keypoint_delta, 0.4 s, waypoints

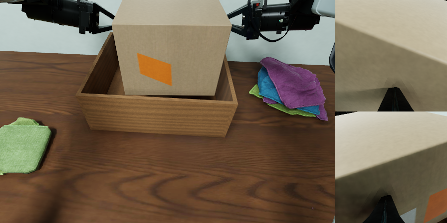R 143 214 504, -91 23 35, 38 14 91, 0. L -121 221 500, 93 29 22, 29 -24 -93, 0. Camera 470, 1 74 67, 100 -2 0

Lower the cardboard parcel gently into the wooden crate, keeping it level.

R459541498493498465487497467 L541543489504494466511493468
